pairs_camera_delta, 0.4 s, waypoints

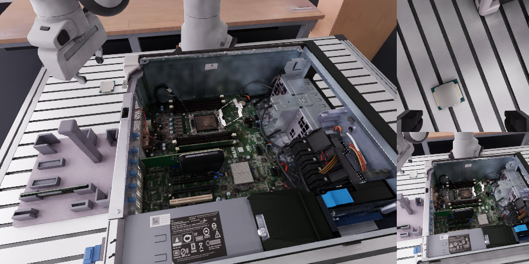R -302 -178 541, 0 57 82, -21 80 -56, 78. Camera 434, 0 -58 -82

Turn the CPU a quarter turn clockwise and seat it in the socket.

position x=+3 y=+0 z=+62 rotation rx=-0.3 ry=-11.9 rz=-17.2
